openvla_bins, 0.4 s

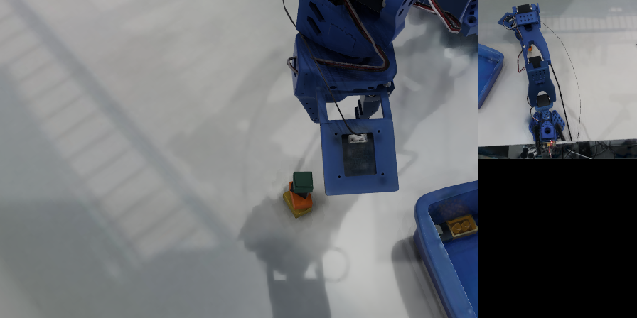R 80 -37 505, 0 43 90, -100 3 -1, 26. Camera 540, -1 -44 -90

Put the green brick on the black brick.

128 128 128 128 129 129 57
